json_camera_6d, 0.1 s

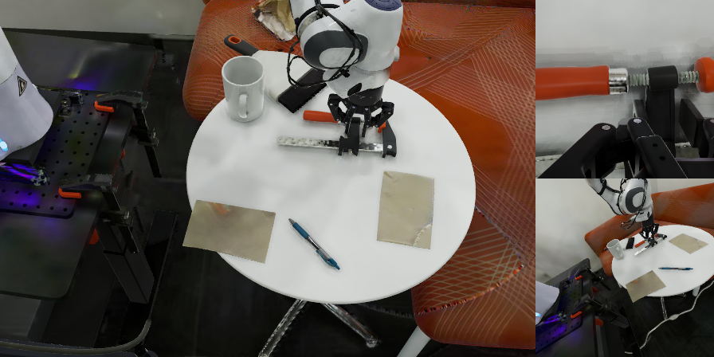R 193 -107 1183, 0 57 82, 98 17 -12, 34. Camera 931, 0 -57 -82
{"arm": {"position": [0.193, -0.107, 1.183], "rotation": [0.211, -0.803, 0.557, 0.977, 0.173, -0.122], "gripper": 0.034}}

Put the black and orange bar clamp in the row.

{"arm": {"position": [0.190, -0.106, 1.183], "rotation": [0.211, -0.807, 0.551, 0.977, 0.174, -0.119], "gripper": 0.048}}
